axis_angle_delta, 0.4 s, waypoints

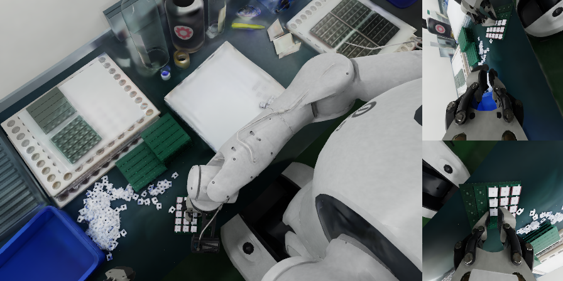R 210 279 18, -4 31 -95, 67 71 21, 15. L 205 487 129, 30 -76 -58, -65 28 -71, 0. Camera 158 261 819, 23 -20 -95, -66 -75 0

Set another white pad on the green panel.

right position: 0.0 0.0 0.7; gripper: 3.0
left gripper: 0.0
